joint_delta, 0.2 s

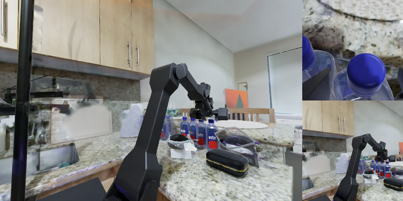R joints 10 117 94 -12 0 0, 574 103 178, 81 15 -57, 18 -98 0, 53. Camera -96 -198 274, 62 78 4, 79 -62 -3

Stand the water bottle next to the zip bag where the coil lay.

R500515512505501500502
